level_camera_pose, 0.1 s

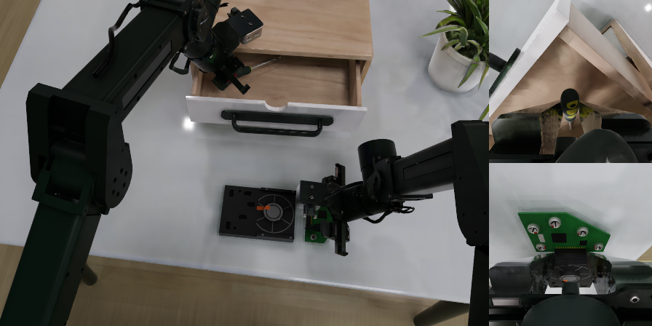R 141 793 275, -57 82 5, -10 -1 -99, 42. L -20 643 502, 35 90 26, -60 0 80, 19. Camera 817, 1 90 44, 100 -1 0
R535698319443582505490499401042 L495661376535590526440500580019

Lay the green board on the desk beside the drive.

R535698319443582505490499401020 L495662374534591524440501580014
